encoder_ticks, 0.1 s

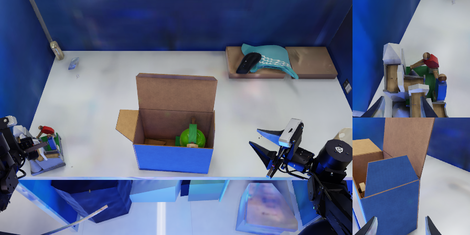R joints -15 79 35 39 -67 -9, 360 -233 214, 63 78 -7, 78 -62 4, 42. L joints 14 77 54 -11 -3 -1, 400 417 174, 78 25 -58, 31 -95 0, 32. Camera -6 3 854, 57 -3 -82, -6 -100 0
1879,2944,2442,2489,1286,1950,42,2202,2926,2666,1927,2009,2033,32

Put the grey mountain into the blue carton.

1879,2948,2436,2472,1274,1947,42,2212,2936,2661,1944,2017,2039,32
